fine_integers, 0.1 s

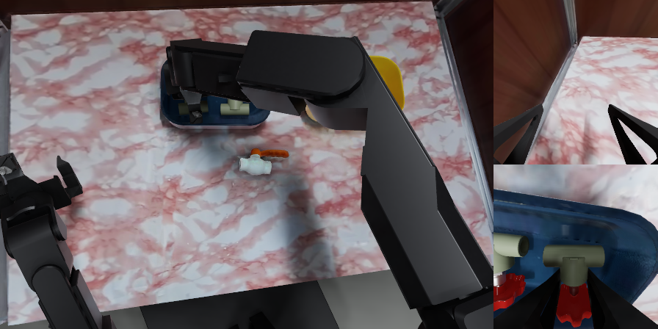R 668 -88 31, -1 0 -100, 25 97 0, 37. L 599 257 117, 82 6 -57, -1 -99 -12, 99. Base. Camera 349 13 791, 15 -19 -97, -41 -90 12
66850,-8807,3080,-3988,-31091,-36,3690,59861,25678,11735,-26892,1009,-14064,9901,0,0,0

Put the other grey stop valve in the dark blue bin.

66914,-8906,3074,-4009,-31105,-3,5624,59861,25678,11734,-26919,1005,-14042,9889,-1,0,4
